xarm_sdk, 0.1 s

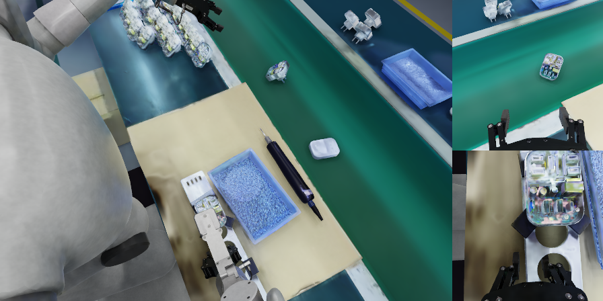R 182 -148 32, -1 50 -87, 100 2 0, 30. L 466 435 194, 77 -29 -57, -37 -93 -3, 71. Camera 170 -223 701, 21 42 -88, 90 -44 0
right.set_servo_cartesian([182.3, -148.0, 31.8, 179.7, -29.9, 91.3])
right.set_gripper_position(358)
left.set_servo_cartesian([465.9, 435.5, 193.8, -177.4, -55.4, -24.0])
left.set_gripper_position(850)

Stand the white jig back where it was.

right.set_servo_cartesian([182.4, -159.7, 51.1, 179.8, -29.8, 91.2])
